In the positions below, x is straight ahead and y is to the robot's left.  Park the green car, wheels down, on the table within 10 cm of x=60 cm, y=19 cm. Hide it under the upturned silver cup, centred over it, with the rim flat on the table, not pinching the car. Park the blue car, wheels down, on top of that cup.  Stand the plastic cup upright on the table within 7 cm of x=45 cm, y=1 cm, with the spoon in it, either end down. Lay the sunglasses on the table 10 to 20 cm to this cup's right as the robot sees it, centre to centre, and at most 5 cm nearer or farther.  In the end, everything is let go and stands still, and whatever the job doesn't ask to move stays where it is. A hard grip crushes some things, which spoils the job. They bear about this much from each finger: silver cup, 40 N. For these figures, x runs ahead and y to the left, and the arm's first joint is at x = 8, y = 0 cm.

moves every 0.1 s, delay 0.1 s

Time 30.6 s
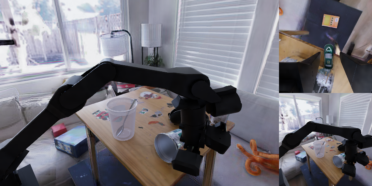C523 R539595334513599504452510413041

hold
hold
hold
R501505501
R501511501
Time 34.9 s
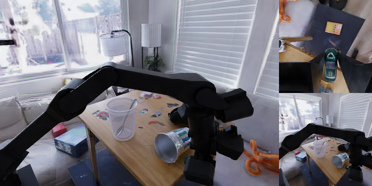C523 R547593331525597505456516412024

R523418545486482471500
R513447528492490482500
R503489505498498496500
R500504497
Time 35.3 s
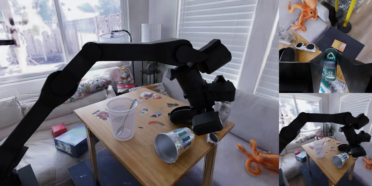C523 R554572343549587500475514404024

R499502499
hold
hold
R499501507500498500500
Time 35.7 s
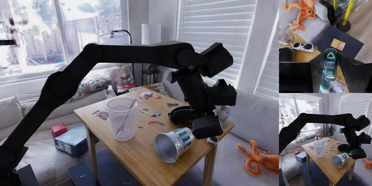C523 R554572342549587500475514404024

R496504528500492500500
R489509557499484501500
R480512585499476501500
R469515604499471501500
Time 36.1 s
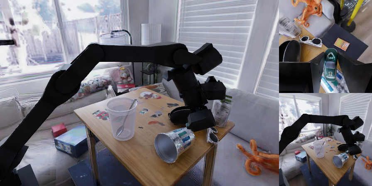C523 R550575362548587508494513401024

R454517617499466501500
R437520622498463501500
R421520622498461500500
R409520615499460500500
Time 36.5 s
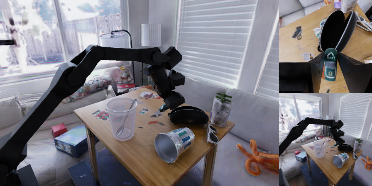C523 R526582410537588529542512410024

R401521602499461500500
R399519587499464500500
R403516570499468500500
R414513553500473500500
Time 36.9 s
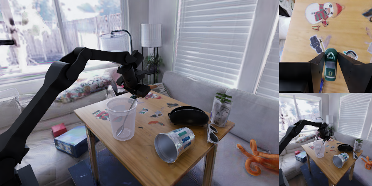C523 R486590447518589542581511442024

R432511535500480500500
R460506519500488500500
R485503507500495500500
hold
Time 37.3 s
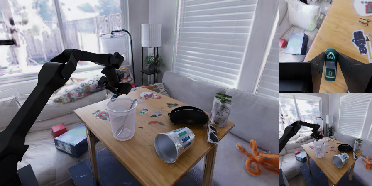C523 R467592457509589545590512459024

R502500499
hold
hold
hold
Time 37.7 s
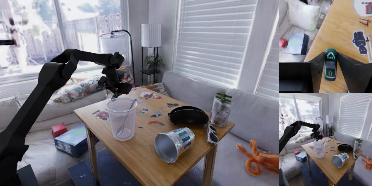C523 R468592457509589545590512458024

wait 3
R498505500
R498510500
R499511500499500501500
R499511501
R500509501
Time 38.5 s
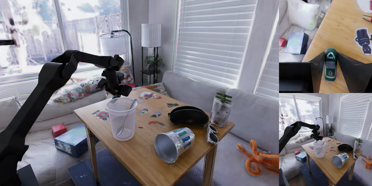C523 R467596457509589545590512459024

R499508501
R499506501
R500505500
R501504499
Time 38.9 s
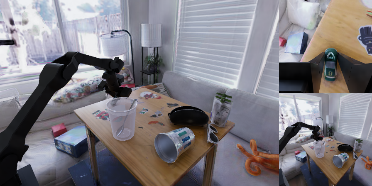C523 R467598457509589545590512459024

R501503499
R500502500500500500519
R500502499499500500519
R500502499499500501512
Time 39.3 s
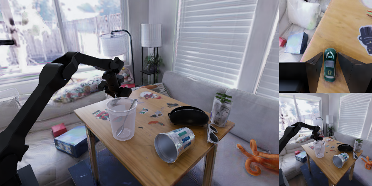C523 R467599457509589545590512459045

hold
hold
hold
hold
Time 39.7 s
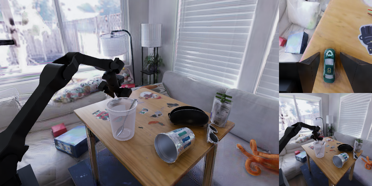C523 R467599457508589544590512459042

R500495500501500500540
R500490500502501499540
R499488501502500499530
R500487500502500499509
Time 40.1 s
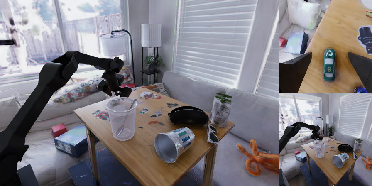C523 R467596457509588546590512459085

R500487500
R500487500502500500500
R500487501
R500487500502500499500
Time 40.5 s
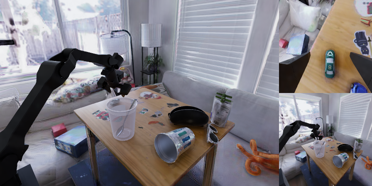C523 R467591457510587548590513459085

R499492500
R500497499
hold
hold
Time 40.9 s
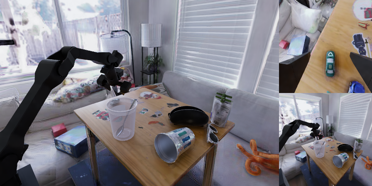C523 R467589457510587549591513459085

hold
R514498492498503499500
R549494468494510496500
R586490434489519493500
R606487404485525491500
R599484390483525492500
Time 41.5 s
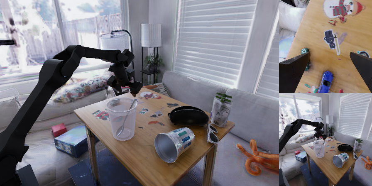C523 R496586435526591533580499440085

R576484398484521494500
R546489428489514497500
R516496471495506499500
R502499495
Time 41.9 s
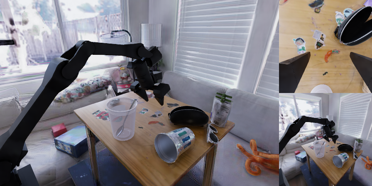C523 R517581404536592512565484426085

hold
hold
hold
hold
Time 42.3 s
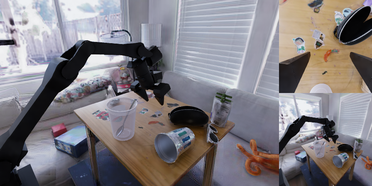C523 R517581405536592512566484426085

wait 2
R515500476495501498500
R546496419485505495500
R562492370475508495500
R547491381478508497500
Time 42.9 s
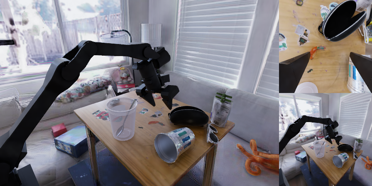C523 R532580377540591494560468427085

R520495439488504500500
R503499490
R499499504
hold
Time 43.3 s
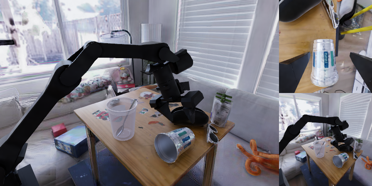C523 R536578363540590484559461430085

hold
hold
hold
R500505499
R501511498499500502500
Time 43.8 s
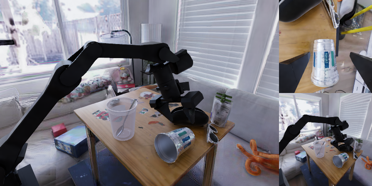C523 R536579363540590484559461429085

R501515498499500504500
R501514498499500504500
R500514499499500503500
R501515500499500503500
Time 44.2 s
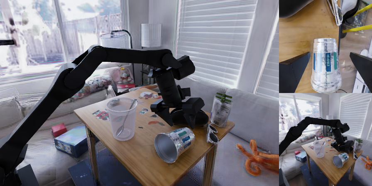C523 R536585362536592482560463429085

R501515499499500503500
R502514499499500502500
R502514498499500502500
R503515498
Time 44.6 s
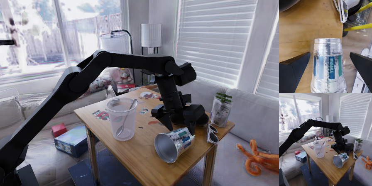C523 R537591361533592481561464430085

R503514498499499502500
R502513499
R502509500
R501508500
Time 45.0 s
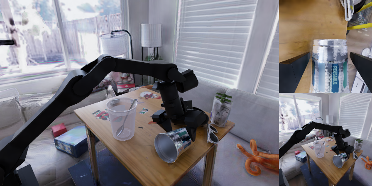C523 R538596360531593480562464430085

R501508499
R501505499500500500495
R501502500500500500495
R500500502500500500495
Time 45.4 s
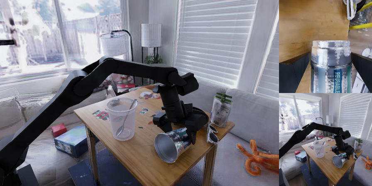C523 R538597360531593480562464430077

R500499501500500500495
R500500500500500500495
R500500500500500500495
R500500501500500500495
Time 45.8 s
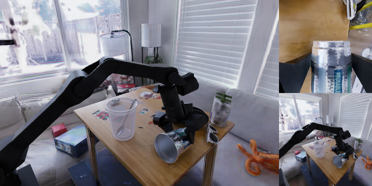C523 R538597360531593480562464430072

R499500500500500500495
R500500500500500500495
R500500500500500500495
R501500500500500500495
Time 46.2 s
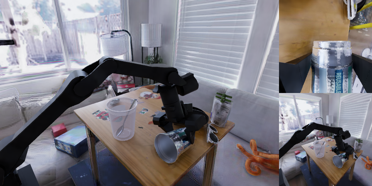C523 R538597360531593480562464430070

R500494499500500499508
R500488500
R499486501501500498500
R501484500
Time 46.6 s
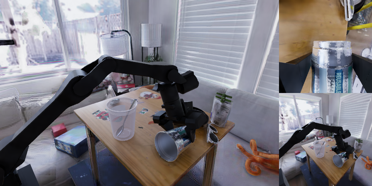C523 R538594360533593481562464430070

R500485500501500497500
R500485500
R500492500
R501497500
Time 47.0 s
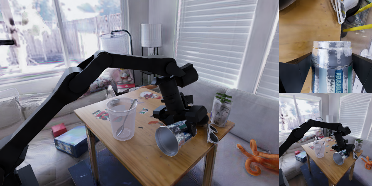C523 R538589360535592481561463430070

R500500500
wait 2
R500500503501500499500
R500497513503499496500
R500494525506498493500
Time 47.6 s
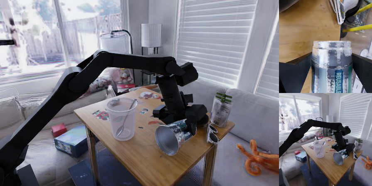C523 R539589362537591482560462430070

R497489537509498490500
R494486546512497487500
R491483552514497485500
R486481556516496486500
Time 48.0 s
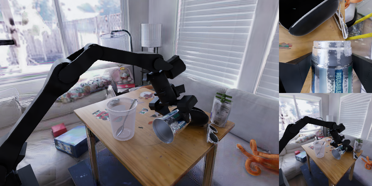C523 R537583379552585497557463426070

R480478556518495486500
R475476555519494487500
R472476552519494488500
R470476545519495490500
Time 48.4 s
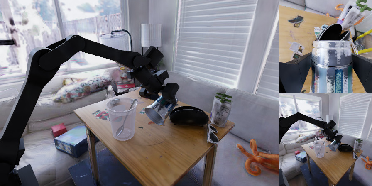C523 R528574402566572522556472422070

R470478537517495492500
R473481529514495494500
R478486520511496495500
R487491512507497497500
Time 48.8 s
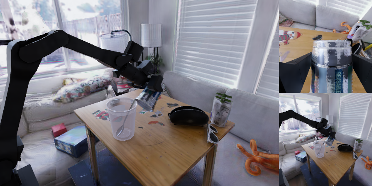C523 R517566415570559539559482421070

R494496505503499499500
hold
hold
hold
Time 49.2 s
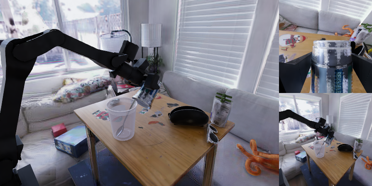C523 R516565416571557541559484421070

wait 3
R499500502501500500500
R498502509502498499500
R494502517505496497500
R490504526507494496500
R486506532508492496500
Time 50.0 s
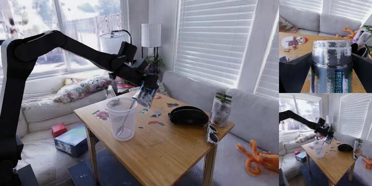C523 R514566421571552547562486423070

R483505537510491495500
R478504539511490494500
R472505540512489493500
R467504539513488493500
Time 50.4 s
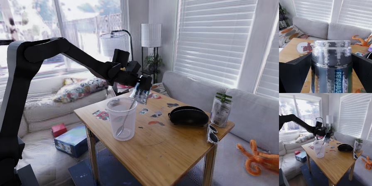C523 R505568437567539563571491430070

R463503538514487493500
R460503534513487494500
R459501529513487494500
R458500524513488495500
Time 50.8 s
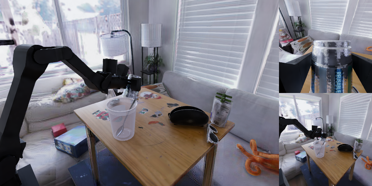C523 R489568451557520580582496443070

R458500519512488495500
R461498514511489495500
R465498511510491496500
R471498507508493497500
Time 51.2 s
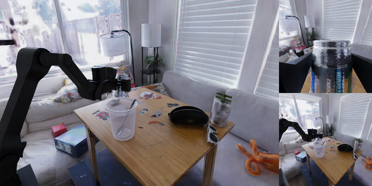C523 R474568457544503590590499456070

R478499504506494498500
R487499502503496499500
R496500501
hold
